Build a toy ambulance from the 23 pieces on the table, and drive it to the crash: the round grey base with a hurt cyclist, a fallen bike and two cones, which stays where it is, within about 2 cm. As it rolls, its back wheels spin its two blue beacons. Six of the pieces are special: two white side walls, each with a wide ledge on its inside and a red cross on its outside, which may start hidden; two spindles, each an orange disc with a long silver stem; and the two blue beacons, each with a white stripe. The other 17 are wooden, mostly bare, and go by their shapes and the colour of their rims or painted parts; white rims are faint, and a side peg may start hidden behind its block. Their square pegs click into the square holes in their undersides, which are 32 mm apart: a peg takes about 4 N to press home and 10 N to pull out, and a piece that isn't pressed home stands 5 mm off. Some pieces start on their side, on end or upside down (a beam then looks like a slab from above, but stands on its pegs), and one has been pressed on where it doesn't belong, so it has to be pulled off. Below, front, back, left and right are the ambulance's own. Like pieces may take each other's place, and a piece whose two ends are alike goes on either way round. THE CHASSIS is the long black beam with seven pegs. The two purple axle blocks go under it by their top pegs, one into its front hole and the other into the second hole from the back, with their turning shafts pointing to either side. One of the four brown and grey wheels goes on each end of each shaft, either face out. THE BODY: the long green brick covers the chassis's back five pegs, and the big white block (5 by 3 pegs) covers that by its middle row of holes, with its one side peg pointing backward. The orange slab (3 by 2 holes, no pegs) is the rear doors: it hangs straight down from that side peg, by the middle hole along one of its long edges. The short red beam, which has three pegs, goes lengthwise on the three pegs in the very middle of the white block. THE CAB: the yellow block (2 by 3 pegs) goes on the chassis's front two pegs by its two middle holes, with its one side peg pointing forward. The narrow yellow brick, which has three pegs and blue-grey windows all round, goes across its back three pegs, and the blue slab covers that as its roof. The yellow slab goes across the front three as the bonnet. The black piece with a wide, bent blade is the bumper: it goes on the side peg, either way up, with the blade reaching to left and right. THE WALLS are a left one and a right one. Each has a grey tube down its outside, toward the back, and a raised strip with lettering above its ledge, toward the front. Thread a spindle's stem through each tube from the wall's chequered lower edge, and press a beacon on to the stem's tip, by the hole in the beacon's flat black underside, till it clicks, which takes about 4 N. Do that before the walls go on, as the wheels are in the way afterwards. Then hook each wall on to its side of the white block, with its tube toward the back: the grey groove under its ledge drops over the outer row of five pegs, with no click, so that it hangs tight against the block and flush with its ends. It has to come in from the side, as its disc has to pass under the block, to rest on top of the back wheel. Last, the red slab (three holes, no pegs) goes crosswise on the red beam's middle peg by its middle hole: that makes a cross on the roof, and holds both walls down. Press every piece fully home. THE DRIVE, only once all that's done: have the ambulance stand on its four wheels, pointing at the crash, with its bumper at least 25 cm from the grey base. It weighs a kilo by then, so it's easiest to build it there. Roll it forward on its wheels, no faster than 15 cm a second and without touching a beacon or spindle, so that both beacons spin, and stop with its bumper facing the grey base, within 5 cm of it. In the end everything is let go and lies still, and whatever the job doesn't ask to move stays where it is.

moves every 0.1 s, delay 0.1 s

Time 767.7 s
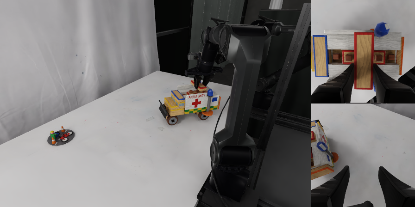C528 R580569491428569509512499599049 L551583444493597524596499529031

hold
hold
L499503501
L498505501
L499508501
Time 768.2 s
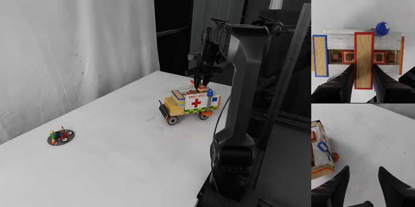C528 R580569491428568509511499599049 L551583444493597524596500529031

L500509502
L501509503
L500509504
L500510504
